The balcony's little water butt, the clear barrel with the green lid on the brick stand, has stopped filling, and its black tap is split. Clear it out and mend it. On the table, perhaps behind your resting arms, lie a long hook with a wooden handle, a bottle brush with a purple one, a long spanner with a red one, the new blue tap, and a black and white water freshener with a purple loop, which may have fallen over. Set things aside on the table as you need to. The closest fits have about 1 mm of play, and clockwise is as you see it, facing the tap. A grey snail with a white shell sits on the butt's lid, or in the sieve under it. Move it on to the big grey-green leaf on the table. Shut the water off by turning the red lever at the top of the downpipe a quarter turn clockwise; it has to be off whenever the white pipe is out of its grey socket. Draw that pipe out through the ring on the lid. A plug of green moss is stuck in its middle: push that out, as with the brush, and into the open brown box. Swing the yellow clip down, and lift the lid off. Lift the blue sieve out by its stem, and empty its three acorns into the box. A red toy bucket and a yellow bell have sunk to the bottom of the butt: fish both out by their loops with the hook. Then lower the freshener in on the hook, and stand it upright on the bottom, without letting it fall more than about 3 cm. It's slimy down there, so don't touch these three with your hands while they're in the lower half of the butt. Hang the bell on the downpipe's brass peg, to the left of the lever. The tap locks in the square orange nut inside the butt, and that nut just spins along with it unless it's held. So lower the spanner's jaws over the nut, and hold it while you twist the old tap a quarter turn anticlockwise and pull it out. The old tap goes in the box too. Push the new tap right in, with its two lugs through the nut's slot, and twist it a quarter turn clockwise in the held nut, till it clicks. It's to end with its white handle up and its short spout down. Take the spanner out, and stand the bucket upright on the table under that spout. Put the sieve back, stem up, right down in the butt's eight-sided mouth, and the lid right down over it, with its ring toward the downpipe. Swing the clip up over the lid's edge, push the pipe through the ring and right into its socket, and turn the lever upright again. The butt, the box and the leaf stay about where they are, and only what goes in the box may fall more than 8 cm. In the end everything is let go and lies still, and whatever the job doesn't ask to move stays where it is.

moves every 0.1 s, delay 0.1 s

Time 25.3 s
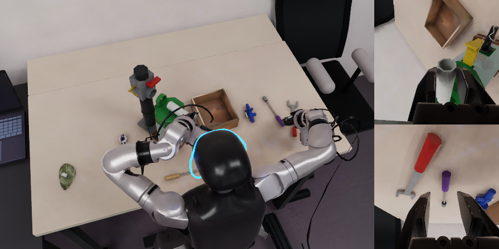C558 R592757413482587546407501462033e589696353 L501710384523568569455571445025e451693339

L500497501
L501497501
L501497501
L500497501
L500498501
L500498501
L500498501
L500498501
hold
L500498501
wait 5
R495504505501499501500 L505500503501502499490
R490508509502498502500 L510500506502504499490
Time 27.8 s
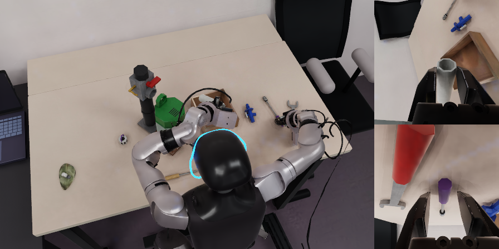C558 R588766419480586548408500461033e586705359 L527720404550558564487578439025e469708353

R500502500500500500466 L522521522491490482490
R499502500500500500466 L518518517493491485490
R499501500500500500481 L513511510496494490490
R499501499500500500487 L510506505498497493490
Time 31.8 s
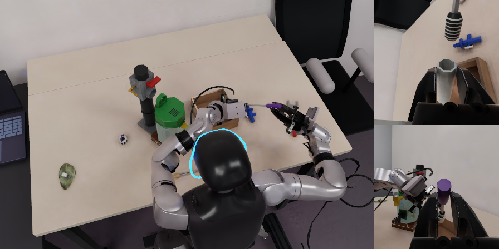C558 R562704394416465540547487587013e597710331 L537729413555553565516569430025e481717354

R495504501
R498502500
hold
hold
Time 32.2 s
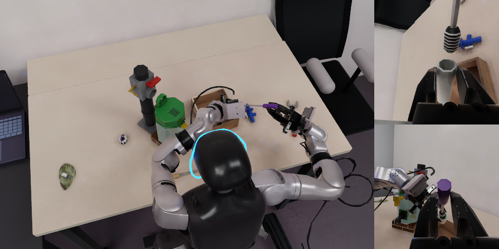C558 R560705395415464539546487588013e596712332 L537729413555553565516569430025e481717354

hold
hold
hold
hold
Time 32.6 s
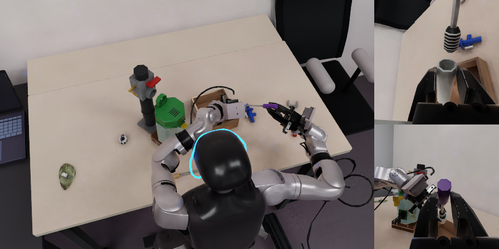C558 R560705395415464540547487587013e596712332 L537729413555553565516569430025e481717354

hold
hold
hold
hold
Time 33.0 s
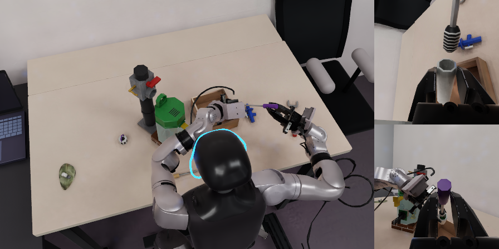C558 R560705395416464540547486587013e596712332 L537729413555553565516569430025e481717354

R497503503499500500490
R494505507498500499490
R492508509
R492511509
R491511508
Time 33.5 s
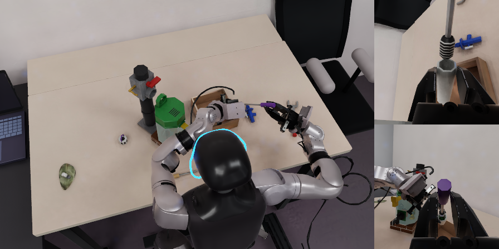C558 R558706397415464540547487587013e596713334 L537729413555553565516569430025e481717354

R491512507
R489514509
R487515510
R482519512
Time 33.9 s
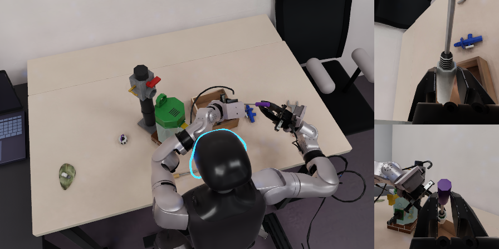C558 R555710399416464540547487587013e594716336 L537729413554553566517570430025e481717354

R480521513
R479523515
R478524515
R478524515 L501499499
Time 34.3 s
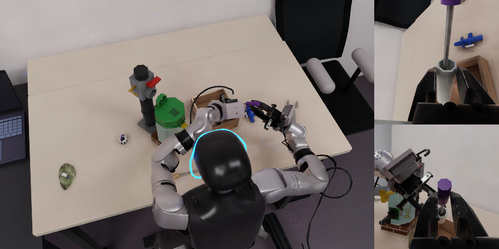C558 R548716404416463540547488587013e590723341 L536729413554553566517570430025e480717354

R479523514499500498490
R483518511
R487514507
R492508503
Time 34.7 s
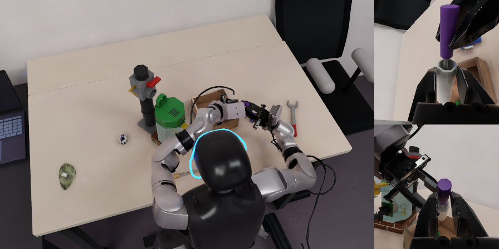C558 R541723409416464541548488587013e585728346 L537729413555553565516569430025e481717354

R495503501
R502496497
R507491494
R519479485
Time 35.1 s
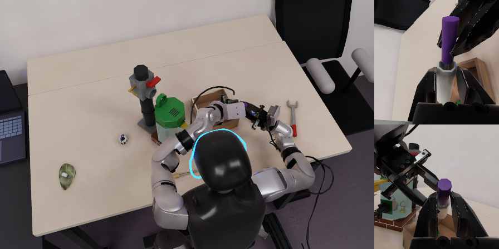C558 R541723409416466541547487587014e585727346 L537730412555553564516569429025e481717354

R527470479 L498499502
R532463475 L498500502
R532460475501499503490 L497500502
R530461478502499503490e513475476 L497500502
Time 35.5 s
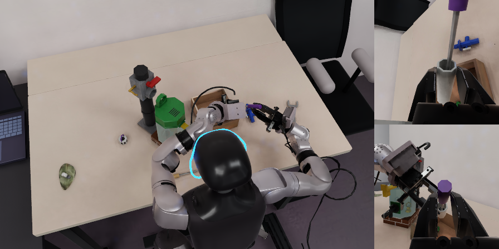C558 R552715401415468542548488587014e593719338 L538729412556553564516569429025e481717354

R528462480502499503490e509479479 L498500501
R517477486506499495490 L495500495496501501490
R508490491509499486490 L493500489492502501490
R502509495514499472490 L487499472482506502490
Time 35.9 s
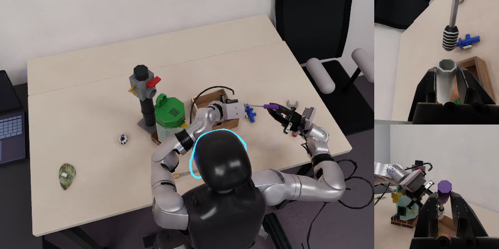C558 R561706395414469541548485587013e597711331 L536729412555555564516568428025e479716354

R502522496517499462490 L483498458473509502490
R503529497519497456490 L478495443468510503490
R504532497520495454490 L479493434466511503490
R507533498519493453490 L475495430467510505490
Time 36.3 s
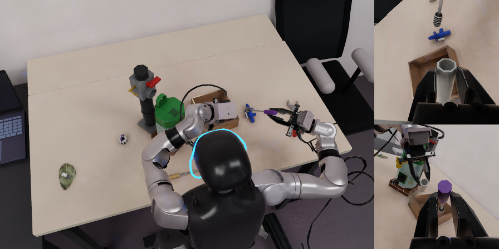C558 R561713393406502535529450581013e597707333 L529728398556572540507544411025e472711354

R509533498517491453490 L472497430468509507490
R514534501515490452490 L461508438473505514490
R517535502512489452490e498489508 L453516445479503519490
R523536504508490452490e498490508 L445528459486501525490
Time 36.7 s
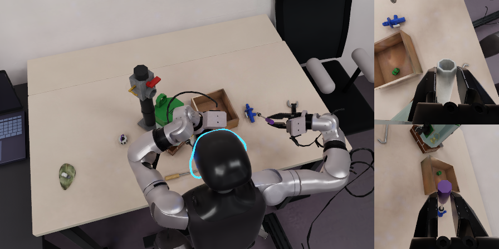C558 R564725392417548528483430569014e597702336 L516727376549587510497513401025e463704351

R526535507506491451490 L441535468491500527490e471481477
R531535508503494450490 L439539480495498527490e474482476
R535534509501497449490 L438542485495497527490
R540533507500504450490 L438543490495496526490
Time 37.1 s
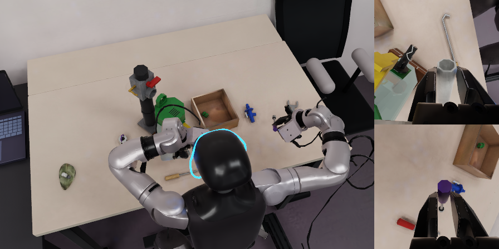C558 R573738394455586525438450561014e596698339 L495737366518598503496504400025e453697343

R543532506501509451490 L435541495497496526490
R542530500502516459490 L438535500499498524490
R540528495503521465490 L443531502500500522490
R538525488506523472490 L457529503500500517490
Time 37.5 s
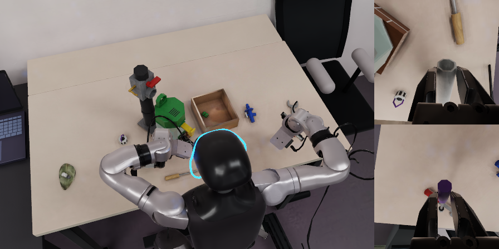C558 R586750394509596526428488568014e595696339 L473750364488599501499501400025e448697337

R536523483507523475490 L468529502500500512490
R528518484507518482490 L482528500499500507490
R521515488506512487490 L491524500499500503490e502509504
R513513493504507493490 L495519500
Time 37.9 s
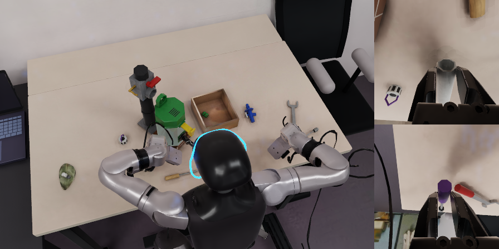C558 R597758389539588527444499583014e596699338 L464759365476597502497501400025e448699336

R508512497502503496490 L496516497
R505514498 L497510497
R505516499 L498506497
R505514499 L498504497498498500520
